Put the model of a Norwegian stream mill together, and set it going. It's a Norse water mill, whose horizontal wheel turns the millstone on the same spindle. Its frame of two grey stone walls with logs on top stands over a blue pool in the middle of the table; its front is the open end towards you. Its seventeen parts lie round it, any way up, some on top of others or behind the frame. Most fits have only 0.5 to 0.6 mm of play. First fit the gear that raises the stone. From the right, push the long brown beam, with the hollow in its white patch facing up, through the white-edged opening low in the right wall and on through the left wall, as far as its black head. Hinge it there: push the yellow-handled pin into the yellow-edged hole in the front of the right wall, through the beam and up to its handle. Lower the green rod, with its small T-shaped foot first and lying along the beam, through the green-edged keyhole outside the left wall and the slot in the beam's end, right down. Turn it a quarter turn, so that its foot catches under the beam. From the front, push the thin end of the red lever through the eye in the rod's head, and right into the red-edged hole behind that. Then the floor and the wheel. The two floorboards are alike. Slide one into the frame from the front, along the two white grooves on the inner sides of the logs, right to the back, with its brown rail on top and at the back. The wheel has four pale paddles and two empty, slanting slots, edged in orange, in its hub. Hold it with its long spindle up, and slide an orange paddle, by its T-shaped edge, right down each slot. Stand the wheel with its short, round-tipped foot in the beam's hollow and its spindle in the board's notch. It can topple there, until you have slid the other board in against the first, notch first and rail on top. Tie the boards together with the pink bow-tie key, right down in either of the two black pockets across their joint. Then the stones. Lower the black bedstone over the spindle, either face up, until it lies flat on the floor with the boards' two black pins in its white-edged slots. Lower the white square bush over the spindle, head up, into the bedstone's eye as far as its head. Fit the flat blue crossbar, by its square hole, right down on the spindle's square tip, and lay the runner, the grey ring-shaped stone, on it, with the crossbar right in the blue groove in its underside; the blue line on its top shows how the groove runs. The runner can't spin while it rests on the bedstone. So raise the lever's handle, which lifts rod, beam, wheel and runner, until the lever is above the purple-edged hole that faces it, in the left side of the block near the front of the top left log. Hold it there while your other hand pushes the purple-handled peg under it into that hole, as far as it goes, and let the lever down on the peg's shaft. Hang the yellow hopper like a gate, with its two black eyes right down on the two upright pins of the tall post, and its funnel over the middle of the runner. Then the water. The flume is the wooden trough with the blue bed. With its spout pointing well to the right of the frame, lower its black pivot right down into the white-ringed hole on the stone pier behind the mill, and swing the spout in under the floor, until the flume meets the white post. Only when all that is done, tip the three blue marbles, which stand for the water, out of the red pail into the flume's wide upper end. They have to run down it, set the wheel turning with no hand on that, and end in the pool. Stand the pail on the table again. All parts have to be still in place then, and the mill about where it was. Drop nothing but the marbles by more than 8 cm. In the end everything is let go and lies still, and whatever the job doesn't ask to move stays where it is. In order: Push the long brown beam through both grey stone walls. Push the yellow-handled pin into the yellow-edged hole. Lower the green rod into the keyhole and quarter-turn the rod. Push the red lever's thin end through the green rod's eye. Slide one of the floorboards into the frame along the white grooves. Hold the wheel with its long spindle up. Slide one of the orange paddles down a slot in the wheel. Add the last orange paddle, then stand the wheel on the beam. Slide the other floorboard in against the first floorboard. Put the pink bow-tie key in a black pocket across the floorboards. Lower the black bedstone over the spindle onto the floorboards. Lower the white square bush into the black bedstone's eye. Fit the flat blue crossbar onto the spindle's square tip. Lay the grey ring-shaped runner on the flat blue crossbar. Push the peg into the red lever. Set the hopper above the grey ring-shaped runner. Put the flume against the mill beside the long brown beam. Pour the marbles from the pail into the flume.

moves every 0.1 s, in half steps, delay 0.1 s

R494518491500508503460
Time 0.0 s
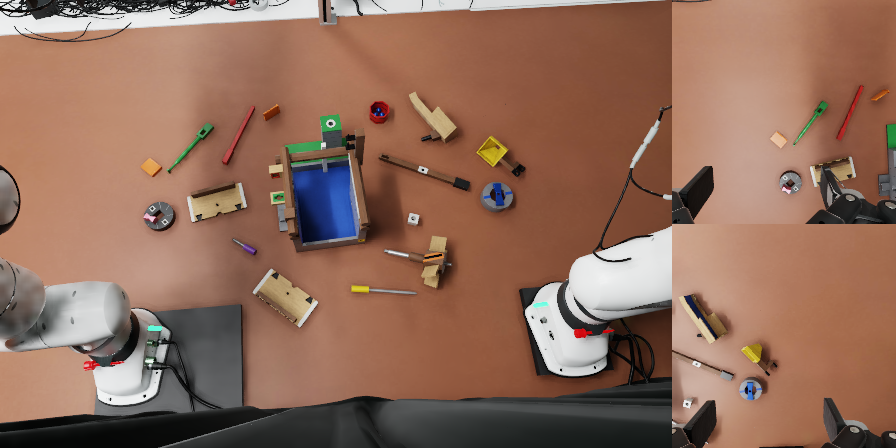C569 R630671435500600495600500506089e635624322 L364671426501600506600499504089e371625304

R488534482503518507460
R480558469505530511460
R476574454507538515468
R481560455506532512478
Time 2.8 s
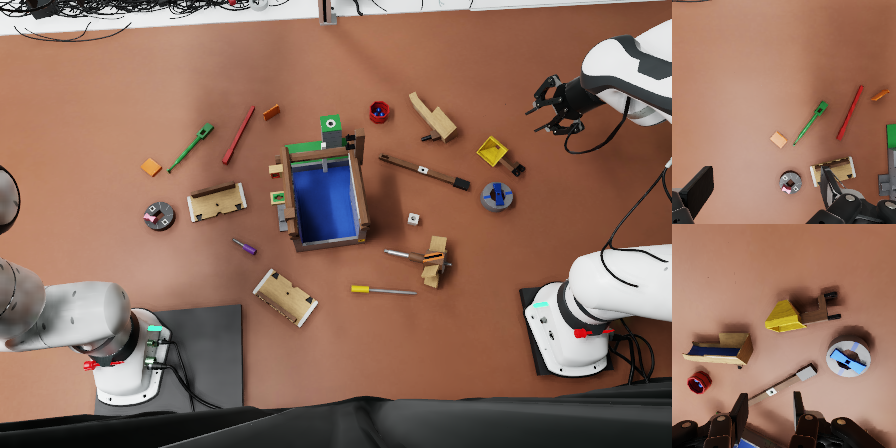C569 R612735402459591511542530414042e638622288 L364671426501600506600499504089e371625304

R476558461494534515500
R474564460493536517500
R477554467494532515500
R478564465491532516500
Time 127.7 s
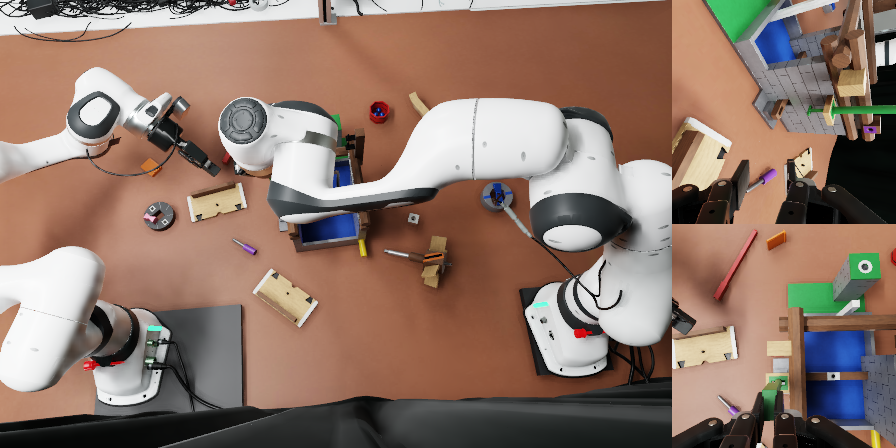C569 R461725363495597525599501514012e581647323 L421761382575548455536413467036e301691320

hold
R500504497
R500510497
R501516498
R501524498
R501530498
R501536498
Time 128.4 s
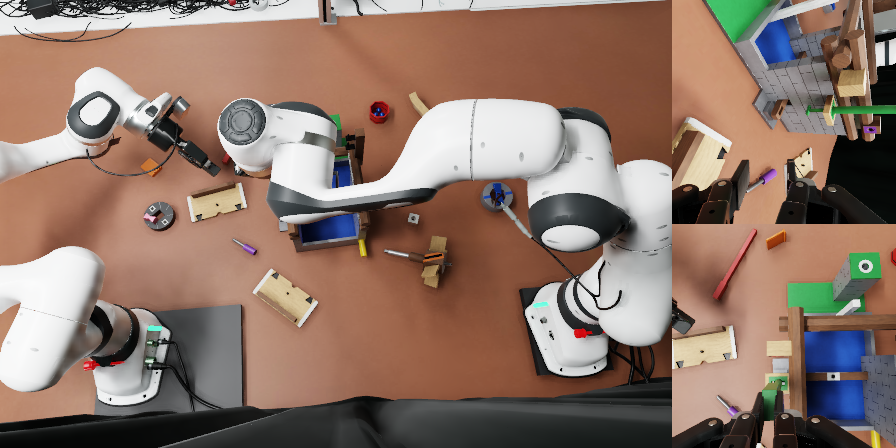C569 R461726363496597525599501514012e581647323 L421761382575548455536413467036e301691320

R501542498
R501544498
R501538498
R504534498
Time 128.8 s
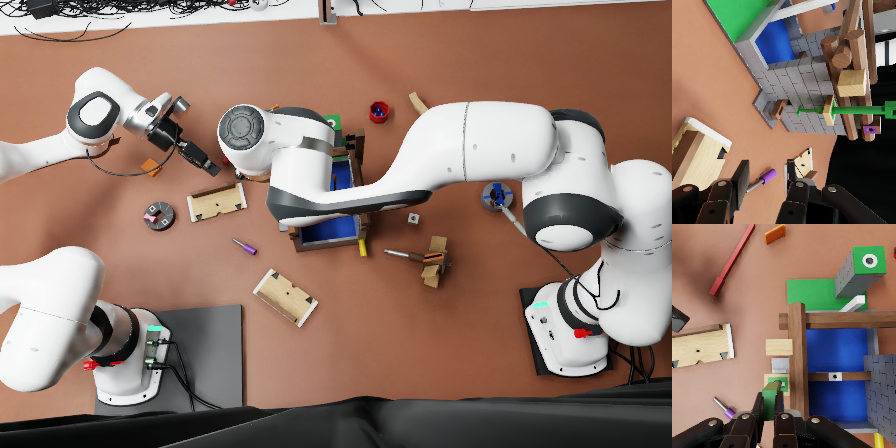C569 R461731363497597525599500514012e579649323 L421761382575548455536413467036e301691320

R504530498
R504528498
R504524498
R504524498
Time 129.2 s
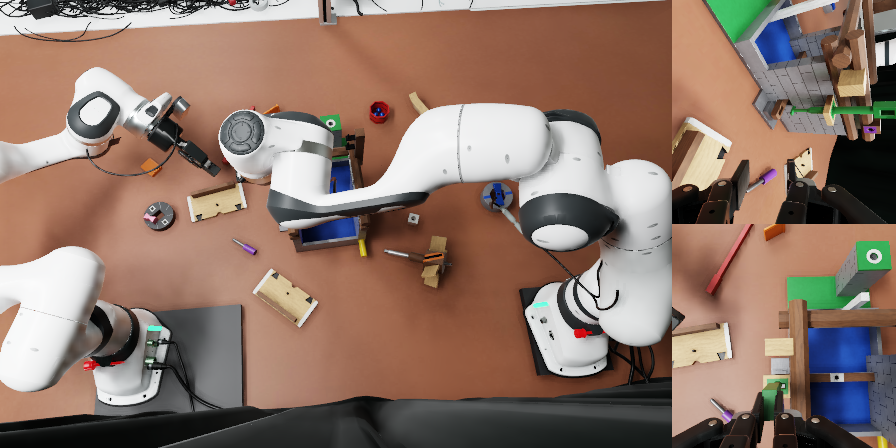C569 R460734364497597525599500514012e579650324 L421761382575548455536413467036e301691320

R505526496
R505528496
R505524496
R505518496
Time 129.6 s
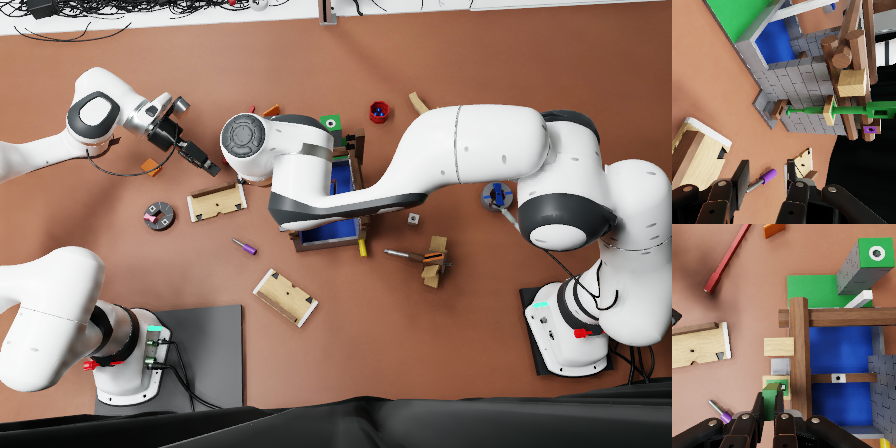C569 R460736364497597525599500514012e578650324 L421761382575548455536413467036e301691320

R505514496
R505510496
R505508496
R505502496
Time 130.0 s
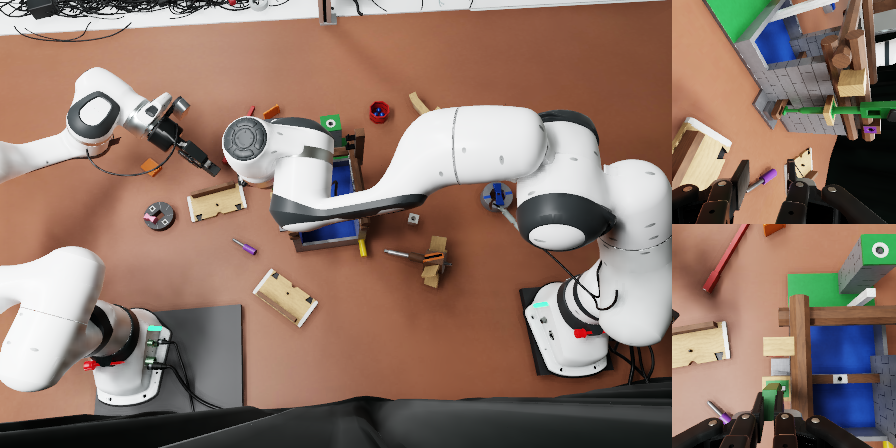C569 R460738364496597525599500514012e578650324 L421761382575548455536413467036e301691320

R505496496
R504494498
R504492498
R504494498
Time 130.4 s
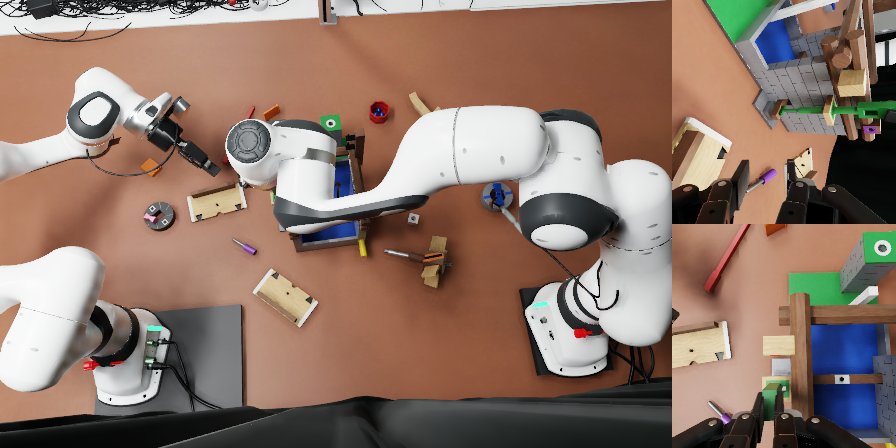C569 R461739363495597526599501514012e579649324 L421761382575548455536413467036e301691320

R503496500
R503500500
R503504500
R503504500
